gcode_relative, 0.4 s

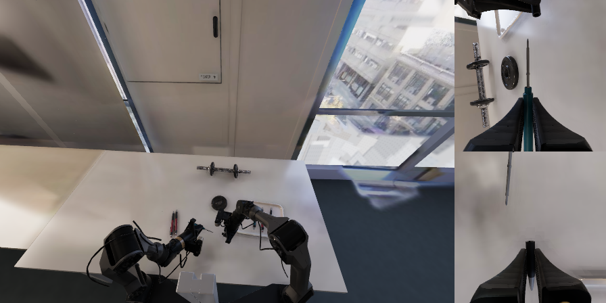R 227 -26 46, -18 34 -92, 95 -16 -25, 9. L 237 105 69, 71 -45 -54, -52 18 -83, 9. Camera -100 -42 952, 71 4 -71, 6 -100 1

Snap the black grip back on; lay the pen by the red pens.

T1 G91 G1 X-19.5 Y-2.8 Z9.9 A1.5 B6.6 C-4.9 S0.0
T2 G91 G1 X-3.9 Y-9.3 Z-0.4 A-0.1 B-0.1 C-0.1 S0.0
